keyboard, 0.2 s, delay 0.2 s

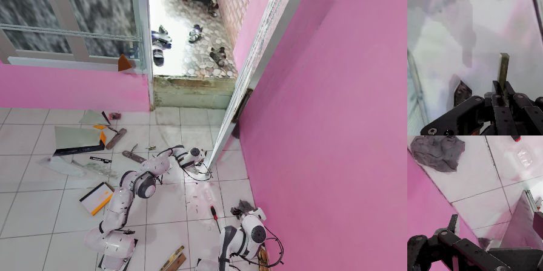R 433 1169 248, 12 88 47, -97 1 23, 87. L 165 1506 683, 7 98 16, -94 1 33, 8. Camera 1565, 14 83 54, 99 -17 0

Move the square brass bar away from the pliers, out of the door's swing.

L> d3 r5 s24 q4 x8
